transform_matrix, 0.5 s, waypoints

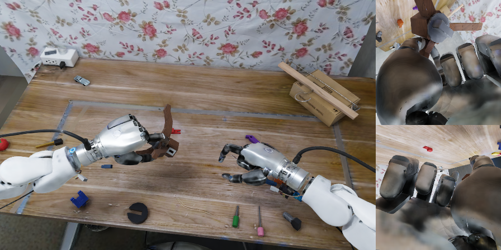R 431 -110 172, -5 87 -49, -93 -22 -29, 31, tips 30 -138 246, 30 -179 245, 29 -143 144, 51 -138 138, 63 -148 117. L 448 57 228, 34 -63 -70, 54 -48 69, 11, tips -38 159 226, -39 180 226, -14 157 133, 6 159 130, 23 168 117. Camera 36 -36 891, 60 4 -80, 6 -100 0
right matrix: 0.354 -0.934 -0.053 0.431 -0.443 -0.217 0.870 -0.110 -0.824 -0.285 -0.490 0.172; gripper: 0.031; thumb: 0.030 -0.138 0.246; index: 0.030 -0.179 0.245; middle: 0.029 -0.143 0.144; ring: 0.051 -0.138 0.138; little: 0.063 -0.148 0.117
left matrix: 0.770 0.542 0.337 0.448 0.614 -0.482 -0.626 0.057 -0.176 0.689 -0.703 0.228; gripper: 0.011; thumb: -0.038 0.159 0.226; index: -0.039 0.180 0.226; middle: -0.014 0.157 0.133; ring: 0.006 0.159 0.130; little: 0.023 0.168 0.117

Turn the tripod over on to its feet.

right matrix: 0.018 -0.998 -0.060 0.447 -0.045 -0.060 0.997 -0.091 -0.999 -0.015 -0.046 0.171; gripper: 0.036; thumb: 0.030 -0.137 0.246; index: 0.030 -0.180 0.245
left matrix: 0.588 0.718 0.372 0.439 0.588 -0.063 -0.806 -0.011 -0.556 0.693 -0.460 0.244; gripper: 0.000; thumb: -0.038 0.158 0.226
